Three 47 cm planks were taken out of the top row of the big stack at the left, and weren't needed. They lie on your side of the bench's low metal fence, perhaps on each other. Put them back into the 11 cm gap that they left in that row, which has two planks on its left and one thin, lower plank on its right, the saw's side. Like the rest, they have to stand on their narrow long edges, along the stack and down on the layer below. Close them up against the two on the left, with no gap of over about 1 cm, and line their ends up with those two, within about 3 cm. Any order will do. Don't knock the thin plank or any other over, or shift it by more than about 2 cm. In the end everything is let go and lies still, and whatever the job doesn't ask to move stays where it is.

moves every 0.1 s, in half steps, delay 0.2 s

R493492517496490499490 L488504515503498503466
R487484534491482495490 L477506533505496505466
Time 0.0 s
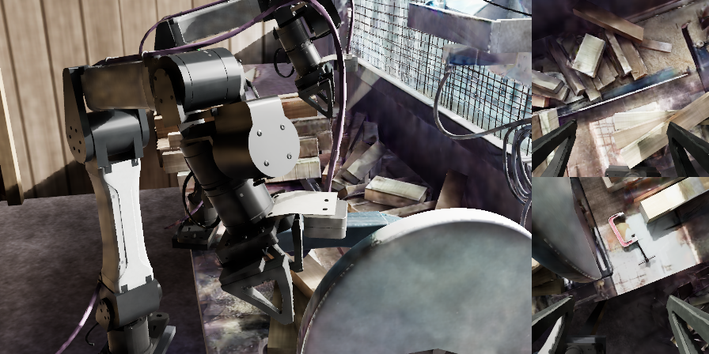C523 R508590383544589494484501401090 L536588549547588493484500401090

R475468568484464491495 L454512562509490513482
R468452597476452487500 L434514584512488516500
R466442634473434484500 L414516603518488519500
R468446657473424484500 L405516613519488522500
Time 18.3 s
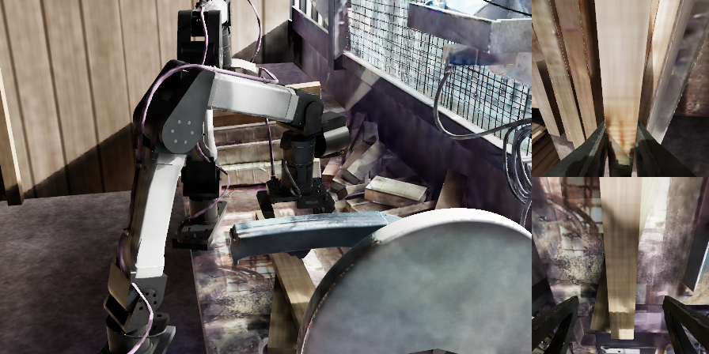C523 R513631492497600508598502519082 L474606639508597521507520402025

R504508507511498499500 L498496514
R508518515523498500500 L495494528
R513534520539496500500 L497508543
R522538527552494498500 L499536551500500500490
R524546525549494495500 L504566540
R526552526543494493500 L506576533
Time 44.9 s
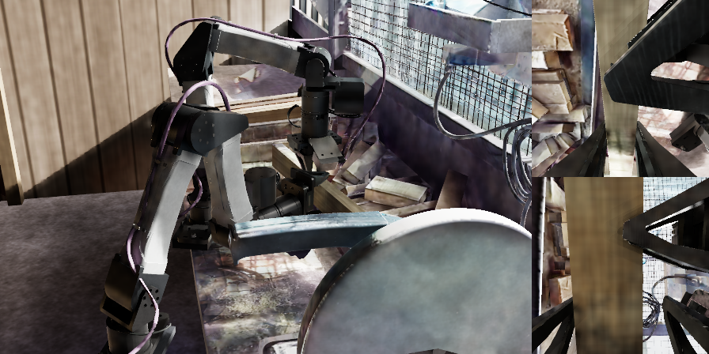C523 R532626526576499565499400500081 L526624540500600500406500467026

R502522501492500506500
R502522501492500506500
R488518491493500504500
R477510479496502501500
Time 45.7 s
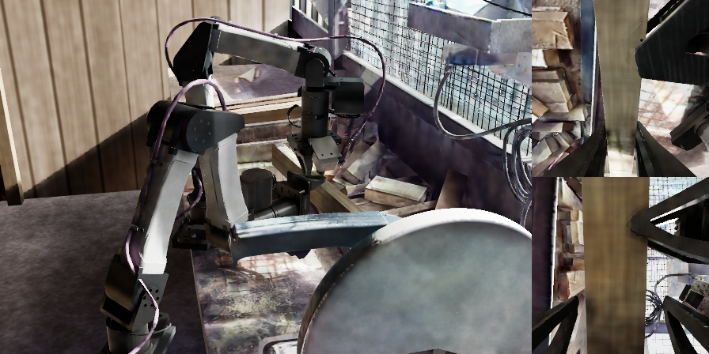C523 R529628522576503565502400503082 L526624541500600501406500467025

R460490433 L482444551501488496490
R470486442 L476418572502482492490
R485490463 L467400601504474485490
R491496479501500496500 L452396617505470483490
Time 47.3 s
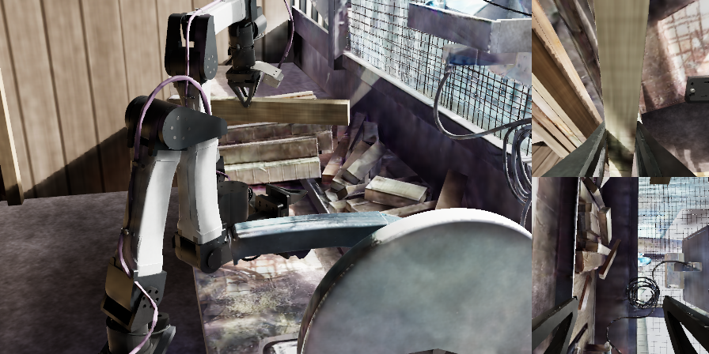C523 R519628507576505565503400505082 L487601611507599514475515404025

R500484500505500495500 L445506566510468486490
R500484500505500495500 L454506548508474488490
R500484500505500495500 L479498532509486488490
R500484500505500495500 L498494524509494488490
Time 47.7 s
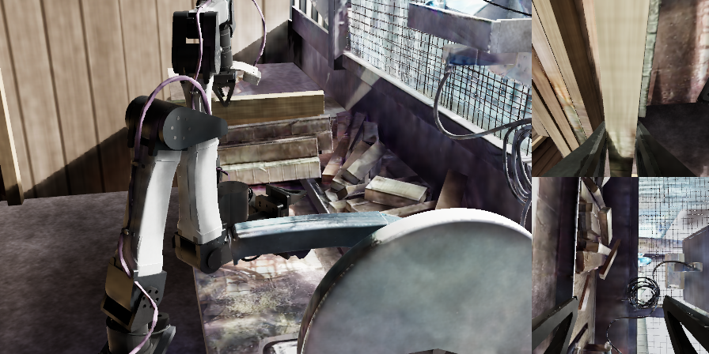C523 R519628507576505565503400505082 L474604623505599515499515401025

R502484501505500495500 L511490520511498491490
R502484501505500495500 L514490516509500490490
R502484501505500495500 L514492516508500492490
R500484500505500495500 L512492516508500492490
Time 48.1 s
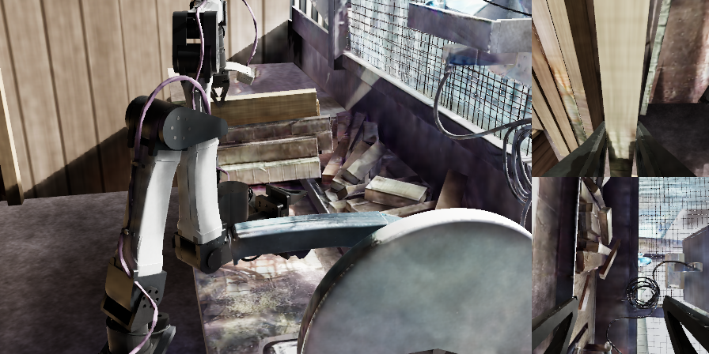C523 R519628507576505565503400505082 L470605624506599516504516401025

R500484500505500495500 L510492515508500492490
R500484500505500495500 L507492512508500494490
R500484500505500495500 L504494507
R500484500505500495500 L503496503
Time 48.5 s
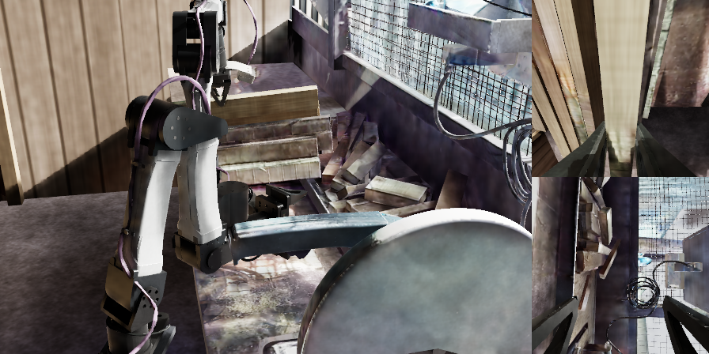C523 R519628507576505565503400505082 L471605625508598518505517402025

R500484500505500495500
R500484500505500495500
R500484500505500495500 L499498498
R500484500505500495500 L499498498
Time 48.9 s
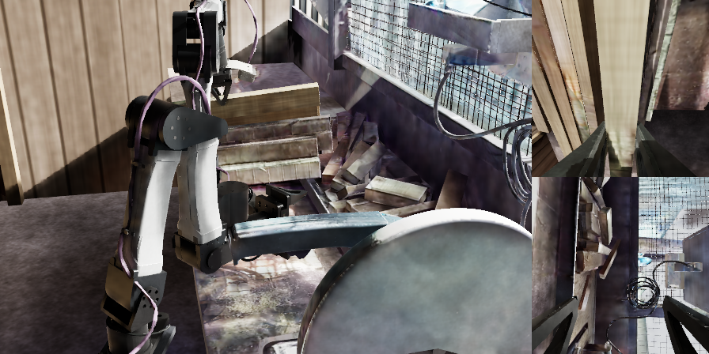C523 R519628507576505565503400505082 L472604627510598520505519402025

R500484500505500495500 L499498498
R500484500505500495500 L499498498
R500484500505500495500 L499498498
R500484500505500495500
R500484500505500495500
R500484500505500495500
R500484500505500495500
R500484500505500495500
R500484500505500495500
R500484500505500495500
R500484500505500495500
R502484501505500495500 L500502516
R502484501505500495500 L499502535498498501490
R500484500505500495500 L501516550500498500490
R499484502505500495500 L502530561502498501490
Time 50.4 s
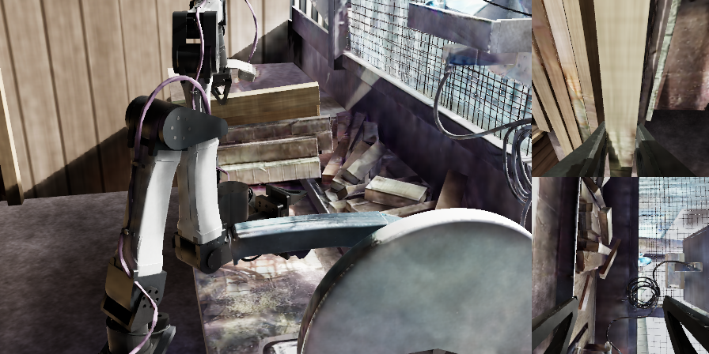C523 R519628507576505565503400505082 L472604627510597520505520402025

R499484502505500495500 L505546549
R499484502505500495500 L506552539
R499484502505500495500 L506560531
R499484502505500495500 L505562526
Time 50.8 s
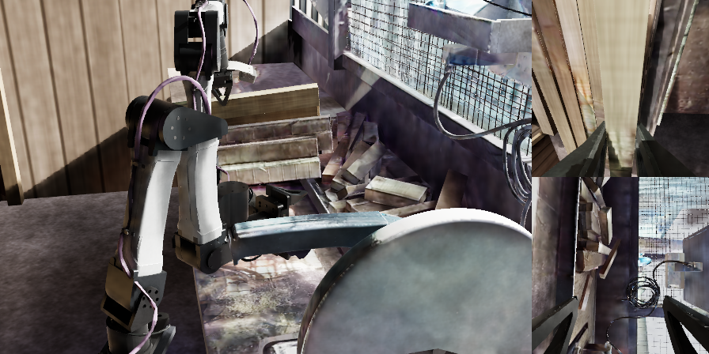C523 R519628507576505565503400505082 L473607633510597521505521402025

R499484502505500495500 L505556528
R500484500505500495500 L507552527
R502484501505500495500 L506544522
R502484501505500495500 L506538516
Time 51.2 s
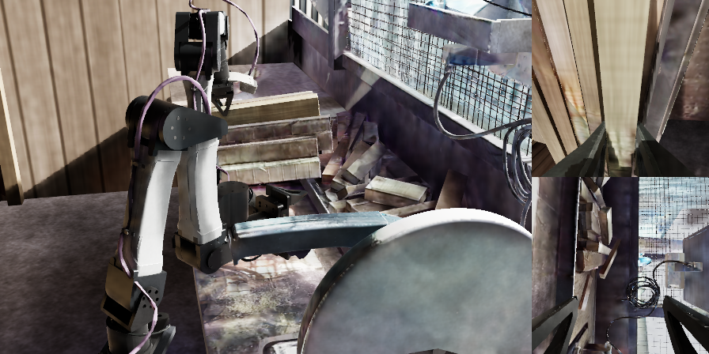C523 R519628507576505565503400505082 L473615634510597521506520402025

R500484500505500495500 L503534511498500501490
R500484500505500495500 L504530509
R500484500505500495500 L504524509
R500484500505500495500 L502520509
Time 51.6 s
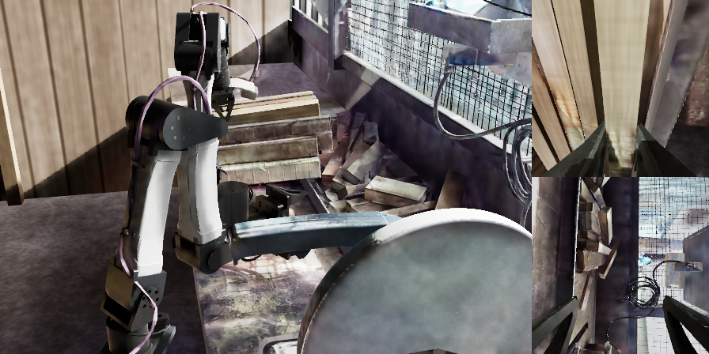C523 R519628507576505565503400505082 L473619635510597521506520402025

R500484500505500495500 L502518509
R500484500505500495500 L502516507
R500484500505500495500 L502516507
R500484500505500495500 L502518507
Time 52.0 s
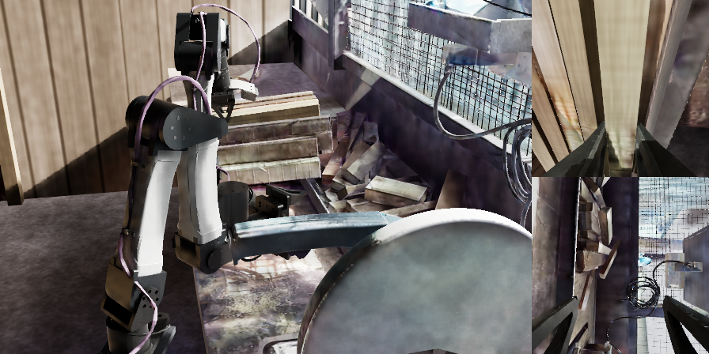C523 R519628507576505565503400505082 L473619636510597521506521402025

R500484500505500495500 L501516504
R500484500505500495500 L499510504
R500484500505500495500
R500484500505500495500
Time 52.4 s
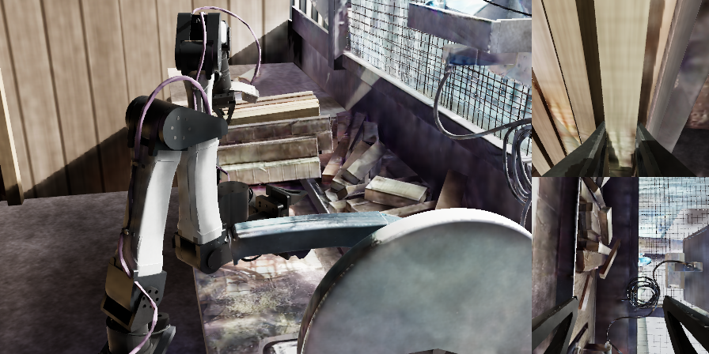C523 R519628507576505565503400505082 L474621636510597520506520402025

R500484500505500495500
R500484500505500495500
R500484500505500495500
R500484500505500495500
R500484500505500495500
R500484500505500495500
R500484500505500495500
R500484500505500495500
R500484500505500495500
R500484500505500495500
R500484500505500495500
R500484500505500495500
R500484500505500495500
R500484500503500495500
R500484500503500495500
R500484500503500495500 L501500496499500502514
R500484500503500495500 L502500494499500502508
R500484500503500495500 L501492490498500501507
R500484500503500495500 L498486483
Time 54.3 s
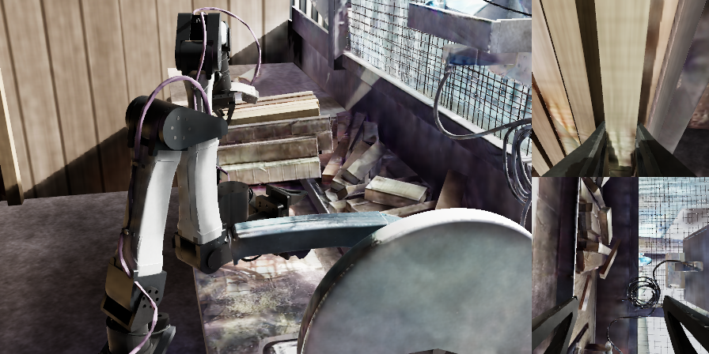C523 R519628507576505565503400505082 L474622637510597520506520402030

R500484500503500495500 L497466474494500500500
R500484500503500495500 L494448467492500500500
R500486500503500495500 L491410456
R500488500 L490384444496500501500
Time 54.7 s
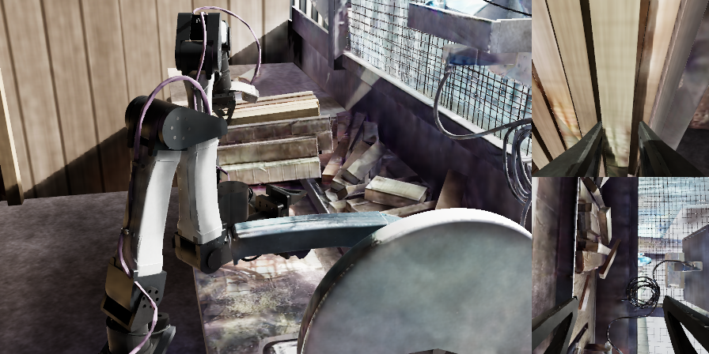C523 R519628507576505565503400504082 L474620637510597521506520402033

R500490500 L489370441502500501500
R500490500 L488366443506500500500
R500490500 L487390455508500500500
R500490500 L490414466508502500500
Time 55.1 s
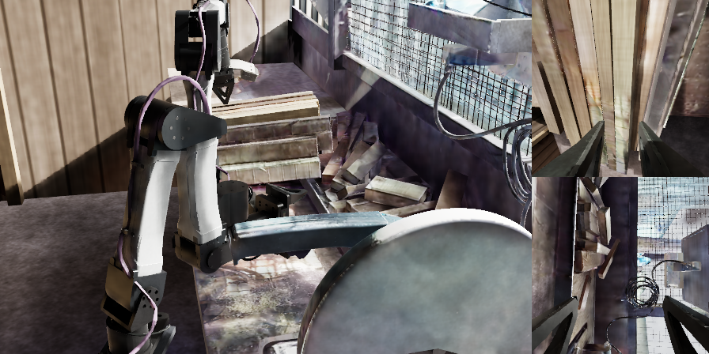C523 R519627507576505565502400504082 L473603635510596525506525403033

R500490500 L493454471
R500488500 L497478474
R502488501 L498492477
R500490500 L498492479
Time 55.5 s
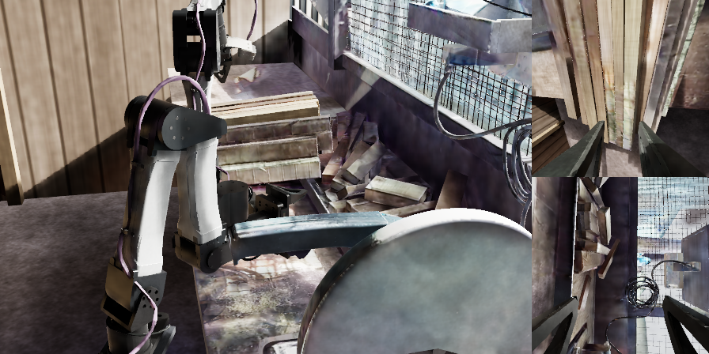C523 R519627507576505565502400505082 L472590633510594532507531405033

R500488500 L498492483
R499488502 L498492483
R500488500 L497492487
R502488501 L498490491
